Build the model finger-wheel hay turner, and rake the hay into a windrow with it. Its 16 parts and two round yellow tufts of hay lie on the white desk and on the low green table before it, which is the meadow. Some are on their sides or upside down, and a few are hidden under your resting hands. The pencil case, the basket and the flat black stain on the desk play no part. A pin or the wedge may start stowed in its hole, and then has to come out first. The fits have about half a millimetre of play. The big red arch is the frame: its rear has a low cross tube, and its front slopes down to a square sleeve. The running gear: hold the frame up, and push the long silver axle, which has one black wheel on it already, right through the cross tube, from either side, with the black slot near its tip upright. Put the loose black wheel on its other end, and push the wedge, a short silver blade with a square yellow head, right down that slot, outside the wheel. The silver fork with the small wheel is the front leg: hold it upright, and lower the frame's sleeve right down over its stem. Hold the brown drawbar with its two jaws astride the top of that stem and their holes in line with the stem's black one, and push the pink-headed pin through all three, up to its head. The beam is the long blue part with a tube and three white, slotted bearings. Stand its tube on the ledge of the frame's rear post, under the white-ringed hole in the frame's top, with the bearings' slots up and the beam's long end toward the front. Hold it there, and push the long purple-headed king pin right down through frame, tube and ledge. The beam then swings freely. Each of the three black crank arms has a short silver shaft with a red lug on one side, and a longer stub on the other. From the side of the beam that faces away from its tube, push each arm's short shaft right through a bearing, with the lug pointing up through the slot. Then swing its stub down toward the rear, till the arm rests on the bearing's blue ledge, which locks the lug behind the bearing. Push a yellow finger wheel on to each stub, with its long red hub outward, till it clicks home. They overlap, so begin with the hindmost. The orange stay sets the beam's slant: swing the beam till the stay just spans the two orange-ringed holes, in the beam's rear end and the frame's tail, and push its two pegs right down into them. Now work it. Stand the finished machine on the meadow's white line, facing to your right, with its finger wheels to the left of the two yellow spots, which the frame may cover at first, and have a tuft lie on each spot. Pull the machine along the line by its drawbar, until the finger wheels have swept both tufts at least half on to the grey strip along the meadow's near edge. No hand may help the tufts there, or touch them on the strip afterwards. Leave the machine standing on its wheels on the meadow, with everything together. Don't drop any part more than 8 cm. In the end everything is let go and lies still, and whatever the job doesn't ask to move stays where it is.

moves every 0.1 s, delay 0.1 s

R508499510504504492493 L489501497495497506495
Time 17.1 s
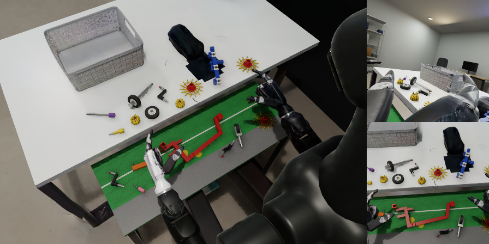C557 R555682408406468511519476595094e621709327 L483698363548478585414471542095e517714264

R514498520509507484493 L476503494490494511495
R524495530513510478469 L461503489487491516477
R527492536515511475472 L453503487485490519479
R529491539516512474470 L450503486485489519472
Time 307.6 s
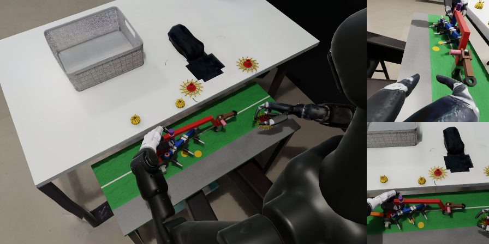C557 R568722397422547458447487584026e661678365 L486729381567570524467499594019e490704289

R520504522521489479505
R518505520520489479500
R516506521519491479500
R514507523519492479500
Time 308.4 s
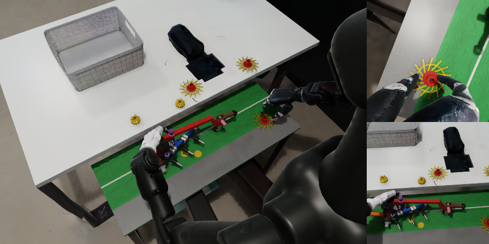C557 R586734413487598487418496556027e658665378 L486729381567570524467499594019e490704289

R496524516512496487500
R491524507506498494500
R493516502502499498500
R493507497
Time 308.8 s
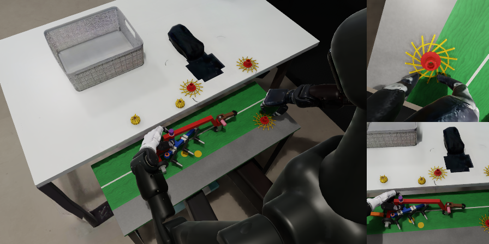C557 R586742417502600498416502554027e652667381 L486729381567570524467499594019e490704289

R495501499
R498500500
R498500500
R498500500
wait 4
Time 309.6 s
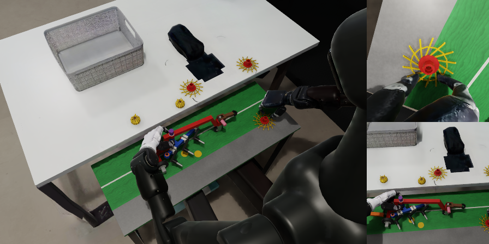C557 R585743417501600498415502553027e651668381 L486729381567570524467499594019e490704289

hold
R500506501
R500510501
R499511500
R498510500
R499509499500499500500
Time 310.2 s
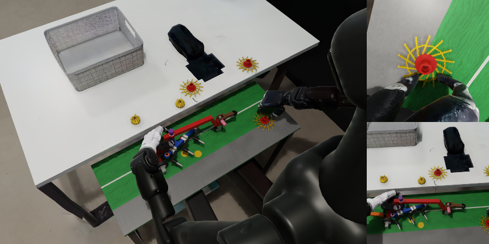C557 R585746419500600499416501554028e650669381 L486729381567570524467499594019e490704289

R500508498
R501509497
R501510497e498510494
R501507497e499509494
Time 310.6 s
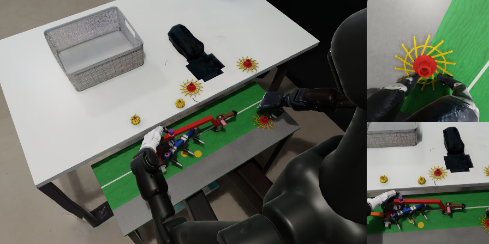C557 R584748419500600500415500553028e648671380 L486729381567570524467499594019e490704289

R501506495499500500470
R502505495499500499470
R501503498499500499492
R501502498499500499492
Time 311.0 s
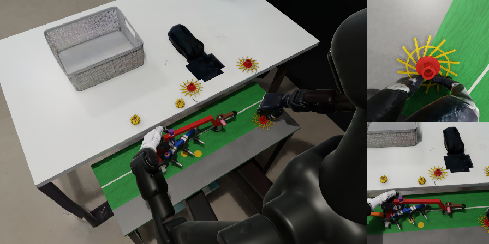C557 R584749419500600500415500553012e648673379 L486729381567570524467499594019e490704289

R501502498500500499492
hold
hold
hold
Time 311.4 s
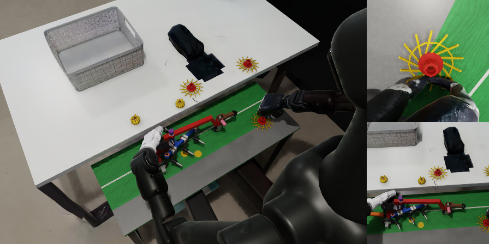C557 R585750418501600499415501553000e648673379 L486729381567570524467499594019e490704289

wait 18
R500500500500500500540
R500500500500500500540
R499500500500500500528
R500500500500500500511
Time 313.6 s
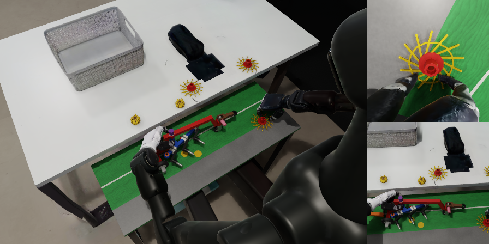C557 R585750418501600499415501553034e648673379 L486729381567570524467499594019e490704289

R500500500500500500506
hold
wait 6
R499494500
R500488500
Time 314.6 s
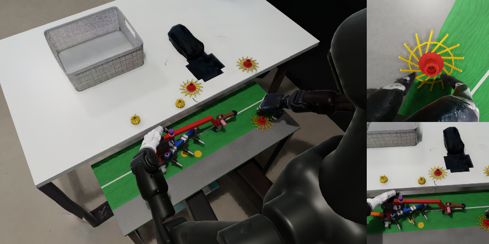C557 R585750418501600499415501553039e648673379 L486729381567570524467499594019e490704289

R500483501
R502481504
R502487505
R502494504
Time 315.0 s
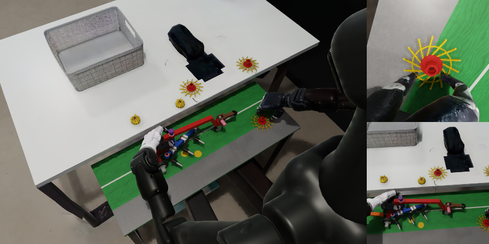C557 R584746417501600498415502552039e650671379 L486729381567570524467499594019e490704289

R501498502
R501498502
R501498502
R500498502
R500499501
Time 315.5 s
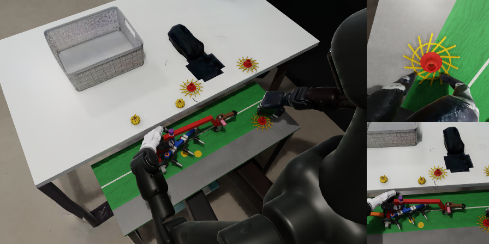C557 R584745417501600499415502553039e650670380 L486729381567570524467499594019e490704289

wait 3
R498494499500506501496
R496488497500513501500
R494488493500516501495
R493492490500517501500
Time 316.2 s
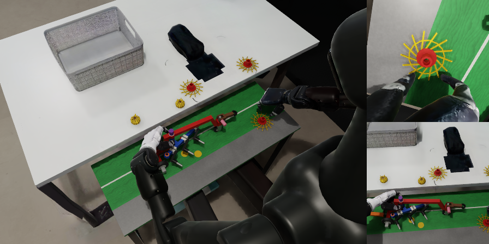C557 R584740419500600501425500566039e651672378 L486729381567570524467499594019e490704289

R494500491499510502500e497532476
R495518481496502502500
R500523481495499499500
R500514493
